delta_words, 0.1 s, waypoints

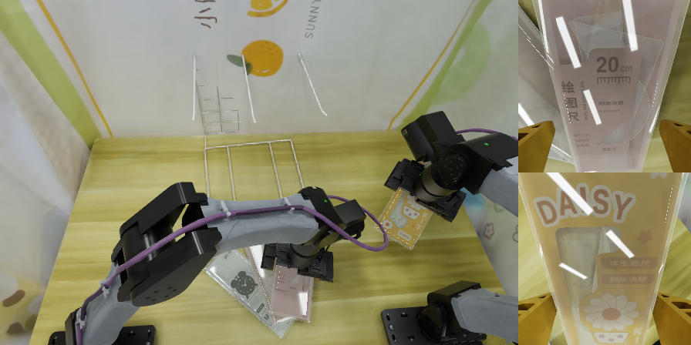R 353 561 331, 24 92 32, 81 0 -59, 83. L 97 679 205, -3 100 -6, 98 2 -18, 92. Camera 709, 2 83 56, 100 -3 0

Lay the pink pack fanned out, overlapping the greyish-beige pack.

R left 20 down 10 near 10 tipnear 1 ccw 1 close 17 L up 50 away 10 tipaway 1 cw 1 tipright 1 open 1
